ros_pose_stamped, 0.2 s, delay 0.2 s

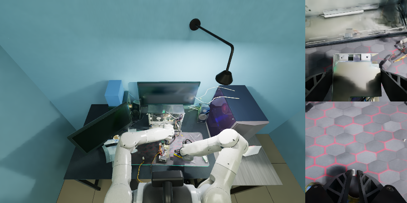R 355 -196 12, 34 -5 -94, -13 -99 0, 10. L 491 -66 52, 34 -6 -94, -18 -98 0, 68. Camera -50 56 1165, 65 -1 -76, -3 -100 -1
right_pose: {position: {x: 0.3552, y: -0.1959, z: 0.0123}, orientation: {x: 0.982, y: -0.066, z: 0.175, w: 0.012}}
right_gripper: {position: 0.0102}
left_pose: {position: {x: 0.4914, y: -0.0661, z: 0.0522}, orientation: {x: 0.981, y: -0.090, z: 0.173, w: 0.016}}
left_gripper: {position: 0.0678}

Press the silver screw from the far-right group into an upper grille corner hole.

right_pose: {position: {x: 0.3537, y: -0.1948, z: 0.0220}, orientation: {x: 0.982, y: -0.066, z: 0.174, w: 0.013}}
right_gripper: {position: 0.0000}
left_pose: {position: {x: 0.4913, y: -0.0662, z: 0.0523}, orientation: {x: 0.981, y: -0.090, z: 0.172, w: 0.016}}
left_gripper: {position: 0.0268}
